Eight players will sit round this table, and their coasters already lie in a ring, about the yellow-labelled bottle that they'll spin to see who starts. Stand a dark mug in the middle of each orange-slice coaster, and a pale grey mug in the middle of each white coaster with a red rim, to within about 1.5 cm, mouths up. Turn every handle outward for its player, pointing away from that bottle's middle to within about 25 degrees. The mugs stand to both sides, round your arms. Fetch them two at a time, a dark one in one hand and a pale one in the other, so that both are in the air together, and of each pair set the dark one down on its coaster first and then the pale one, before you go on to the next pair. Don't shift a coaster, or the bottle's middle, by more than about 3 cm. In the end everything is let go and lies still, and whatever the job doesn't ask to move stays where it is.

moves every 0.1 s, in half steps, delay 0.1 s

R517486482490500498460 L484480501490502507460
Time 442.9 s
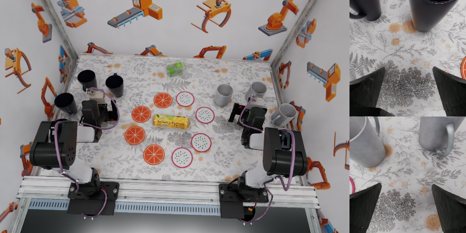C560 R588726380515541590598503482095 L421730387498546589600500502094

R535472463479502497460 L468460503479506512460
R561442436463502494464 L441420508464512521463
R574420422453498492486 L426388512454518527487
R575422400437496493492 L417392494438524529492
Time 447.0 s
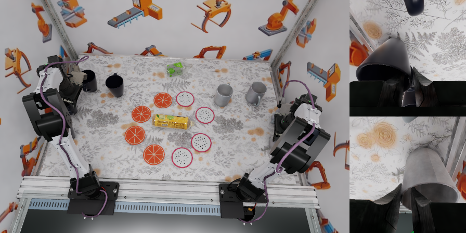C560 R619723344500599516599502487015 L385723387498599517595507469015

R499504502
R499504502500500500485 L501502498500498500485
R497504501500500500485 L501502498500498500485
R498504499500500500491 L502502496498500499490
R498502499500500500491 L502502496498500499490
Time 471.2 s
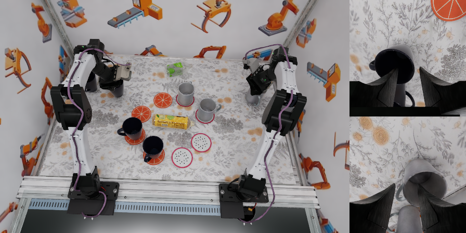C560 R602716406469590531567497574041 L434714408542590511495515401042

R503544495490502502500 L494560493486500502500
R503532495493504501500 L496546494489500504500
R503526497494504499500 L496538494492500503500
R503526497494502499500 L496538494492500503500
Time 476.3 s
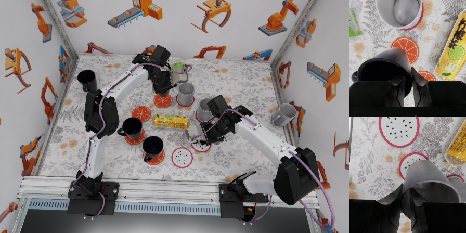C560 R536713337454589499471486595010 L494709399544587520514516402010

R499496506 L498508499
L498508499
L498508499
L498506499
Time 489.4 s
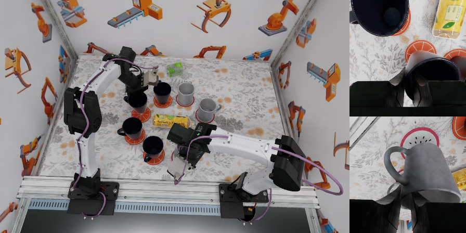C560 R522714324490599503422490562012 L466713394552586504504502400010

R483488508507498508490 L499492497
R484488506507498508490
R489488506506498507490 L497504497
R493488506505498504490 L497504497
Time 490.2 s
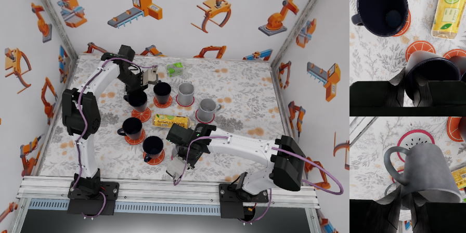C560 R520714324488599504421488560012 L466711394552585505504504400010

R497490503
R497494503
R499496502
hold
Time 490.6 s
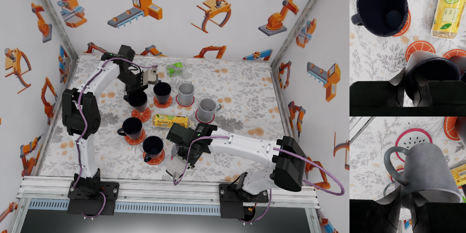C560 R520712324487599506421486560012 L466711394552585505504503400010

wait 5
R501500503500502500490 L500524496494500504490
R499502506 L501546489487502505490
R499502506 L501562487481500507490
R499502506 L500578487479500508490
R498502504 L500580487479500508490
R499504502 L498572486481500509490
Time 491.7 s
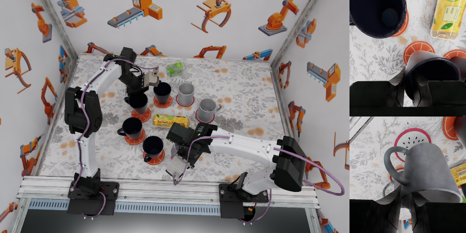C560 R519712325486599506421485560012 L467716393551586501504499400010

R501504503 L497564488483500508490
R501504503 L497560488484500506490
R501504503 L495560487484500506490
R501504503 L495558487484500506490
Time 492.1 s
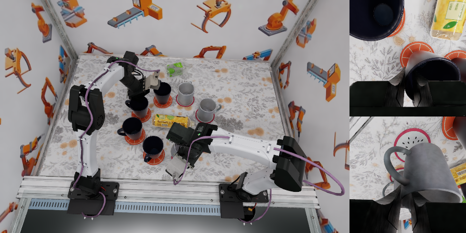C560 R519712325486599506421485560012 L467721393550587496504494400010

R502524501496502489490 L496548489487500505532
R504544500491502482490 L496534489489500504532
R508560497488502474490 L497524492494500504526
R511564494486502474490 L496514494
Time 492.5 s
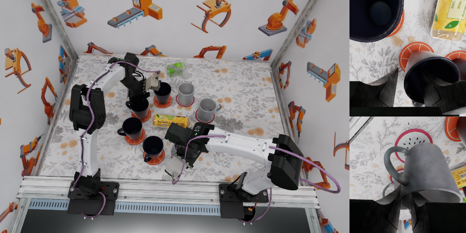C560 R519715325491599504421490560012 L467723392549587495504492400041

R513554495489502477490 L497486497504500502500
R513546495490502480490 L499456502512500499500
R514538493491502482490 L496406505525498494500
R515534491492502483490 L492364507535498490500
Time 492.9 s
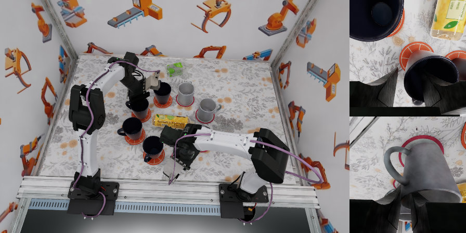C560 R520723325501600499420501560012 L467720393550586497504494400042

R514522493494502489530 L451364515535486492500
R514518493496502489530 L410390522529476496500
R512512492497502492525 L385436529516468499500
R516508490494502493500 L380468530508468502500
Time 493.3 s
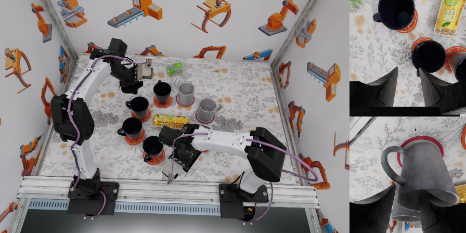C560 R519723325501600500420501560041 L460697395554582518510515402042

R513486491499502502500 L411486521504476502500
R509464491503502512500 L436490514504482502500
R505424494512502527500 L465490508504490502500
R504398495517502539500 L482492505504494502500
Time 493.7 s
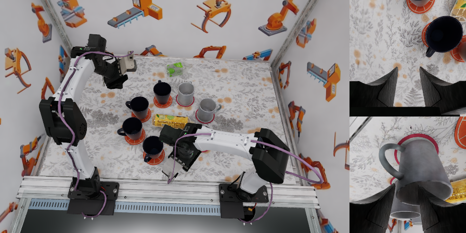C560 R518719326495600503420494560042 L446694399551581527523518404042

R528396511519512540500 L490496502
R550404525519524535500 L490498502
R577436544513536524500 L490498502
R591462551508542512500 L490498502
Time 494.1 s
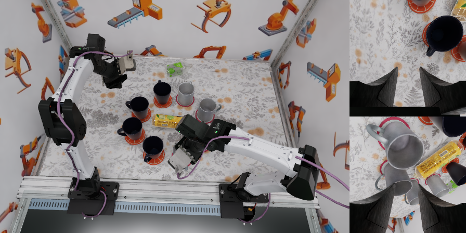C560 R520698331469593520431463562042 L445693399551581528524518405042

R591486546500542504500 L490500502
R581498535497536501500 L490502502
R561504520496526500500 L493504501
R546506510494520499500 L496504500
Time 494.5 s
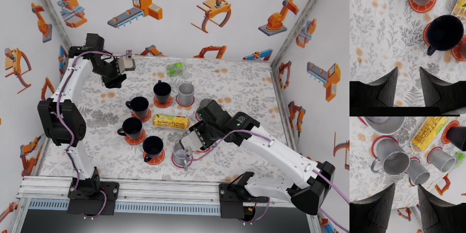C560 R533691341467588534451453574042 L445693399551581529524519405042

R528512497492510498500 L496504498
R516516490491504496500 L498504499
R508516484491500496500 L498504499
R508518484491500496500
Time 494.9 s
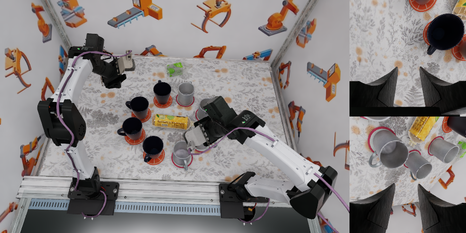C560 R537690344469588537456452576042 L444693399550581529525519405042

R506516483491500496500
R506516483491500496500
R507516485493500497500
R505514489494500499500
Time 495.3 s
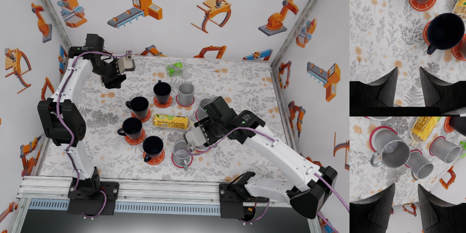C560 R537691343470588536456454577042 L444693399550582529525519405042

R503512493
R502512492
R501512494
R501510494
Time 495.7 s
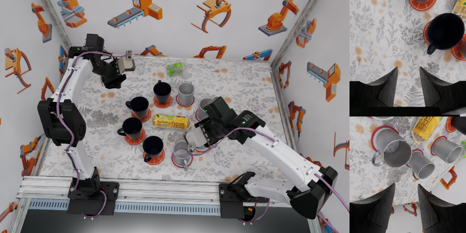C560 R538691342470589535455454577042 L444693399550582529525518405042

R499506497
R497502497
hold
hold
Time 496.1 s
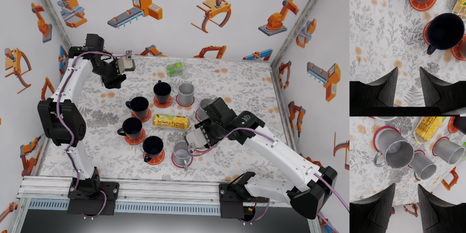C560 R538692342470589534455455577042 L444693399550582529525518405042

hold
hold
hold
hold
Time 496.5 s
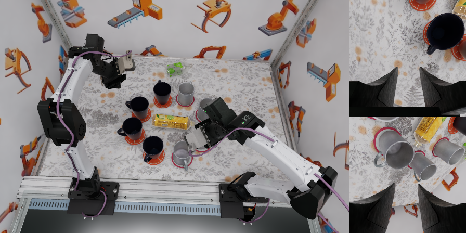C560 R538692342470589534455455577042 L444693399550582529525518405042

hold
hold
hold
hold
